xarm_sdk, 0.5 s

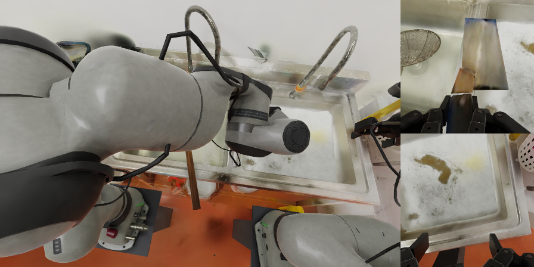R 298 -487 480, 8 -2 -100, -21 -98 0, 85. L 317 -136 347, 39 11 -91, 17 -98 -4, 33. Camera 6 0 1023, 40 6 -91, 14 -99 0
right.set_servo_cartesian([297.7, -486.8, 480.5, 180.0, -4.9, -11.9])
right.set_gripper_position(821)
left.set_servo_cartesian([316.7, -136.5, 347.3, -177.2, -23.8, 8.6])
left.set_gripper_position(317)

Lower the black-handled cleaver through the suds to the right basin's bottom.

right.set_servo_cartesian([297.7, -500.3, 482.5, 179.9, -4.8, -12.4])
right.set_gripper_position(820)
left.set_servo_cartesian([306.4, -214.6, 330.5, -176.8, -15.7, 5.0])
left.set_gripper_position(0)
